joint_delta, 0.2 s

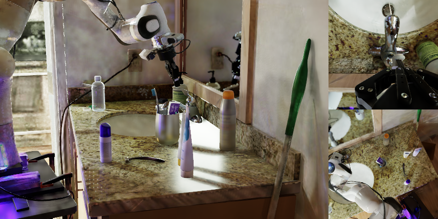R joints 10 28 1 -97 -14 141 32, 734 123 152, 32 -8 -95, 21 98 -1, 1. Camera -118 -1457 450, 44 87 -22, 89 -45 0

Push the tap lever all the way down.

R507485490448486548528501
